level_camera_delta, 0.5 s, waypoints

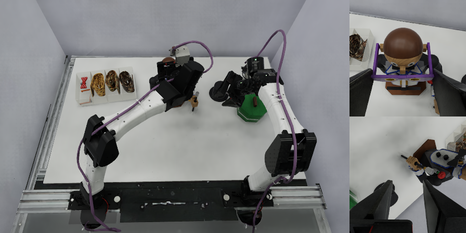R 207 763 529, -45 80 41, -77 -57 28, 53. L 8 681 602, -22 24 95, 97 -1 23, 81. Camera 962, 2 87 50, 100 -3 0

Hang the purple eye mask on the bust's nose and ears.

R500500500500500500499 L495506521499501501460
